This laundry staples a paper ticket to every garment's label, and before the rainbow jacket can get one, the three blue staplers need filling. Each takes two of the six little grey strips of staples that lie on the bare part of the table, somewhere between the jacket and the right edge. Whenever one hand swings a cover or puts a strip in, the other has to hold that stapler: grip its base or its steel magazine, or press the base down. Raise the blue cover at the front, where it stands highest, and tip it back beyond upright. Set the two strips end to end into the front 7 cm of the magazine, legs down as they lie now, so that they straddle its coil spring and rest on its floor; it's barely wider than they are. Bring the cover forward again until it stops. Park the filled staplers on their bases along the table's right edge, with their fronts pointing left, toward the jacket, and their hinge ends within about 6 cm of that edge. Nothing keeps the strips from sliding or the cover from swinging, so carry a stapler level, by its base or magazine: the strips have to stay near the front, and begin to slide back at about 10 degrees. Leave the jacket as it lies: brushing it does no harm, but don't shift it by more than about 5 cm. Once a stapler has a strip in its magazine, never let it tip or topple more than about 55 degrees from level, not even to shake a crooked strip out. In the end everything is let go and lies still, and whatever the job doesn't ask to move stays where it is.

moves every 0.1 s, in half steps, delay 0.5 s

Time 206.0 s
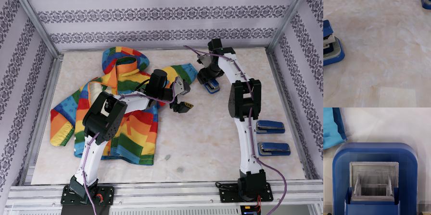C561 R554741426489597523588499547055 L532722386593537508508502400085

R513416473514556498490 L502496499
R514418477516560499490 L502494501
R518418482520562498490
R517418487520562498490
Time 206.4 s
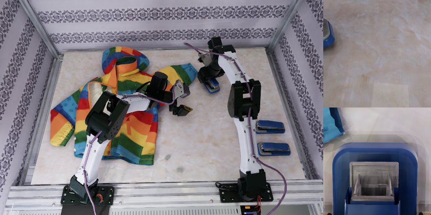C561 R555740422491598519593501537056 L532729384592540504505497400085

R518418489522562498490
R518418489522562496490
R517418487522562496490
R518418484522562496490
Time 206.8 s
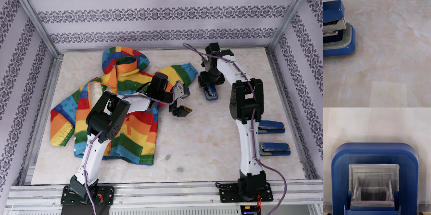C561 R556740414499599516599500511056 L532729384592539503504498400085

R518418484522562496490
R520418482522564496490
R522420481520564496490
R523422477520562496490
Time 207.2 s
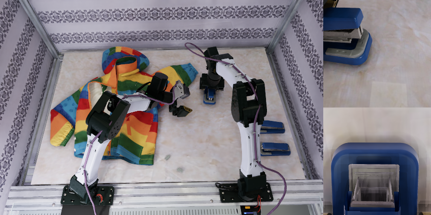C561 R557740409506599516598496482056 L532729384592539503504498400085

R523426473517562495490
R523426471517562495490
R522428467515562494490
R524428460513562494490
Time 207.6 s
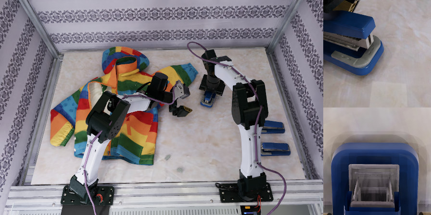C561 R558739405513598515589495455056 L532729384592539503504498400085

R527430455510562493490
R528432452509562493490
R528432452509562493490
R528434451508562491490
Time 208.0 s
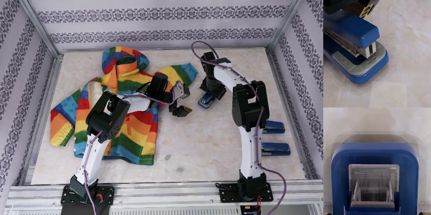C561 R559739401518597513572496431056 L532729384592539503504498400085

R527434449506562492490
R526436447506562492490
R528436444506562492490
R527448449504550493490
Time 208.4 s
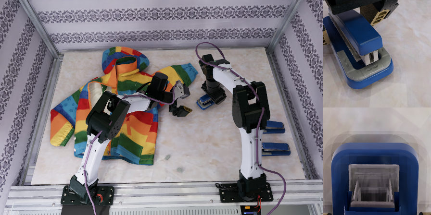C561 R560738396522597508549496413056 L532729384592539503504498400085

R525460457504540493490
R522458469504526493490
R519462478504516493490
R517464487507508494490
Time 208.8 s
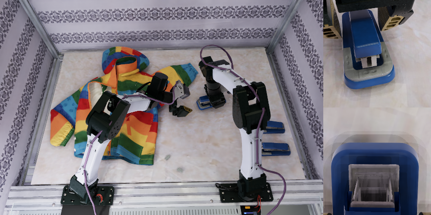C561 R562738391524597501521496402056 L532729384592539503504498400085

R517470487505504495490
R518476489505502495490
R518478489502500493490
R518482489502500493490
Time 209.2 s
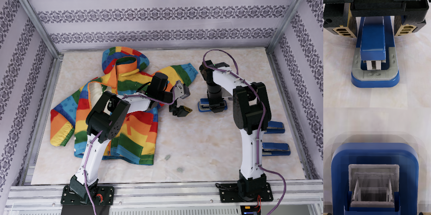C561 R563740387525597497505495400056 L532729384592539503504498400085

R516486489502500493490
R516488489502500493490
R518488489500500494490
R516488489500500494490
